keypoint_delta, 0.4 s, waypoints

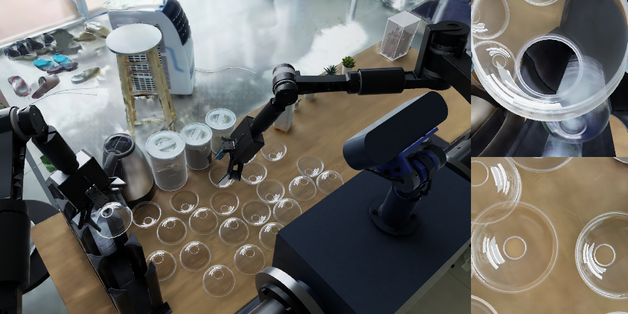R -48 944 795, -51 86 1, -16 -11 98, 83. L -304 831 557, 15 98 9, -64 17 -75, 74. Camera 1114, 0 74 67, 100 0 0

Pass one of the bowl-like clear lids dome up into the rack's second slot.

R493510496534522520505495518 L507501503465491492479516470
